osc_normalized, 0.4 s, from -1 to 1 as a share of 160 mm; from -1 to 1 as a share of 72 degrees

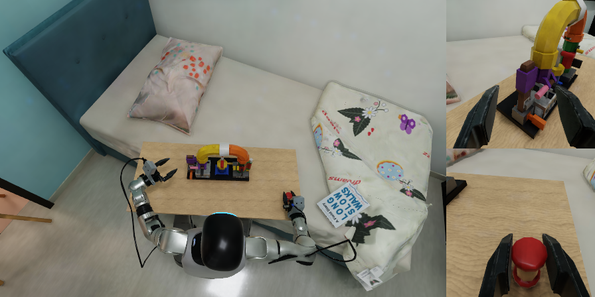R 276 -319 141, 96 17 -21, 18 -98 1, 32. L 329 221 264, 67 -74 0, -74 -67 0, 61. Camera -105 -14 1226, 48 1 -87, 6 -100 2

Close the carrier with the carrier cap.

[0.024, -0.002, 0.045, -0.006, -0.021, -0.002, -0.24, 0.000, 0.000, 0.000, 0.000, 0.000, 0.000, -0.50]
